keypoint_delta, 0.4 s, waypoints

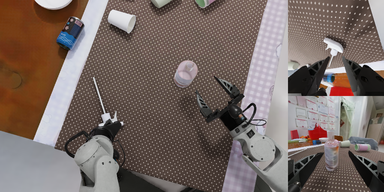R 208 938 220, -57 8 82, 82 0 57, 82. L -142 988 91, -7 88 47, -80 24 -56, 44. Camera 1068, 0 98 19, 100 0 0

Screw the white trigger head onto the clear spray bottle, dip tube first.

R487510493501491503502492502 L508507512488495504492511485
